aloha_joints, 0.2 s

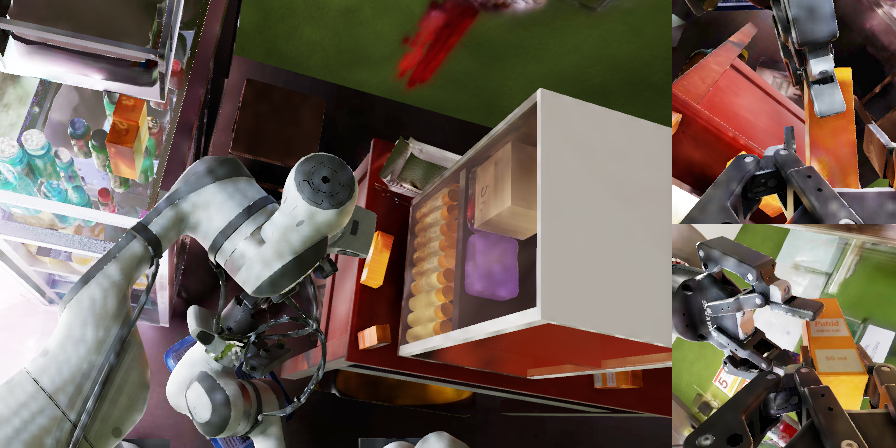R joints -38 -79 101 -127 -51 108 25, 379 42 853, 65 -46 60, 34 -53 -78, 32. L joints -71 -25 31 -120 10 106 12, 389 32 884, 7 -14 -99, 82 57 -2, 53. Camera 129 216 1751, 33 -26 -91, 1 -96 27
[-1.245, -0.441, 0.542, -2.093, 0.170, 1.843, 0.215, 0.61, -0.662, -1.381, 1.771, -2.222, -0.887, 1.891, 0.436, 0.36]

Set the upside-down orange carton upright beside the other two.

[-1.244, -0.440, 0.546, -2.116, 0.176, 1.873, 0.223, 0.47, -0.665, -1.378, 1.773, -2.220, -0.893, 1.887, 0.441, 0.00]
